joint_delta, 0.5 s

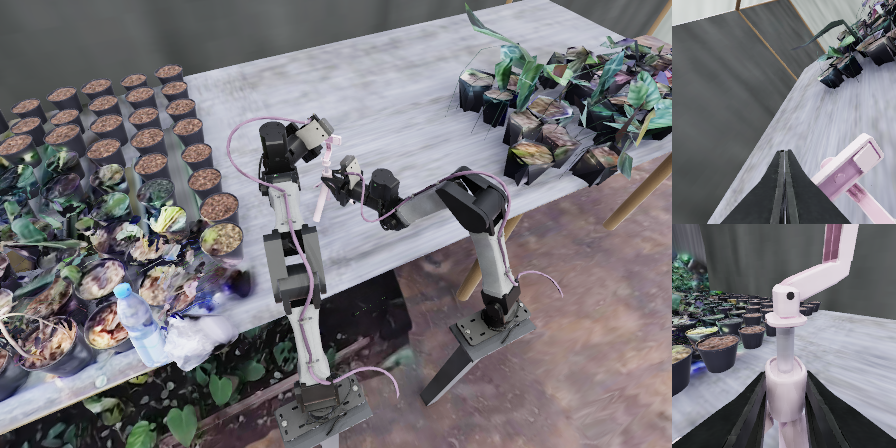R joints 23 120 63 59 -9 -1, 518 0 1084, 85 53 2, 53 -85 2, 27. L joints -12 117 100 18 46 41, 546 8 1250, 53 -85 2, -63 -41 -67, 0. Camera -168 285 1821, 56 -25 -79, -42 -91 0

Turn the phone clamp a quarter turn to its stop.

R500500500500501502473 L499509499506493503500
